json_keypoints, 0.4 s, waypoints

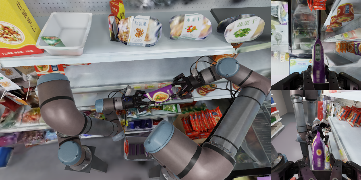R 342 -208 1365, -20 79 -58, 97 25 0, 61. L 319 -117 1301, 24 -97 5, 97 24 0, 38. Camera -89 -44 2042, 52 4 -85, 11 -99 3
{"right": {"points": [366.9, -301.9, 1435.1, 303.2, -217.6, 1365.3, 381.8, -197.6, 1364.9]}, "left": {"points": [290.1, -0.2, 1294.5, 347.0, -109.6, 1300.6, 290.8, -123.5, 1300.8]}}

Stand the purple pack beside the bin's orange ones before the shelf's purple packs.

{"right": {"points": [338.0, -188.8, 1514.0, 289.9, -167.5, 1398.7, 368.7, -147.4, 1398.2]}, "left": {"points": [290.3, -0.2, 1294.5, 328.7, -114.2, 1300.7, 309.0, -119.0, 1300.7]}}
